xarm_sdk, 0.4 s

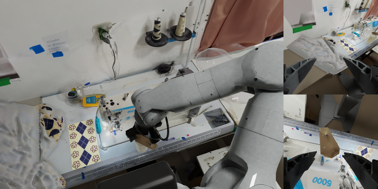R 324 -95 181, 14 3 -99, -21 98 0, 79. L 260 509 268, 71 -40 -59, -50 -86 -2, 79. Camera -2 9 892, 57 -18 -80, -31 -95 0
right.set_servo_cartesian([324.0, -95.1, 181.0, 180.0, 8.0, -167.8])
right.set_gripper_position(847)
left.set_servo_cartesian([259.9, 509.2, 267.6, -177.7, -54.1, -32.1])
left.set_gripper_position(850)

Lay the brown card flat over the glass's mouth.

right.set_servo_cartesian([317.6, -93.7, 202.9, 179.8, 8.4, -167.7])
right.set_gripper_position(850)
